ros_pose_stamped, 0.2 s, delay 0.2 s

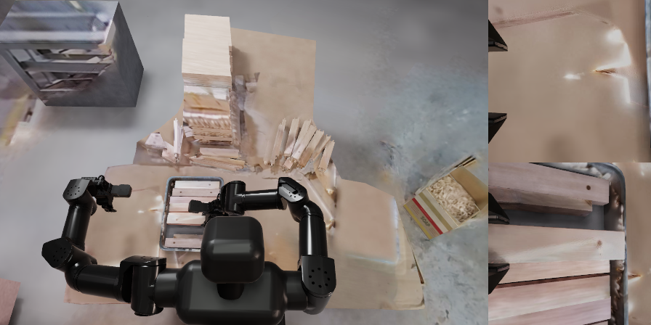R 345 151 76, 0 46 -89, 100 1 1, 42. L 393 560 132, -1 -5 -100, -100 1 1, 64. Camera -89 -27 1428, 48 0 -88, 2 -100 1
right_pose: {position: {x: 0.3447, y: 0.1512, z: 0.0759}, orientation: {x: -0.684, y: -0.689, z: -0.170, w: 0.167}}
right_gripper: {position: 0.0417}
left_pose: {position: {x: 0.3930, y: 0.5602, z: 0.1320}, orientation: {x: 0.702, y: -0.711, z: 0.017, w: 0.021}}
left_gripper: {position: 0.0639}

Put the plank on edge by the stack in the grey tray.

right_pose: {position: {x: 0.3373, y: 0.1592, z: 0.0751}, orientation: {x: -0.685, y: -0.688, z: -0.171, w: 0.169}}
right_gripper: {position: 0.0273}
left_pose: {position: {x: 0.3931, y: 0.5602, z: 0.1322}, orientation: {x: 0.702, y: -0.711, z: 0.017, w: 0.021}}
left_gripper: {position: 0.0649}
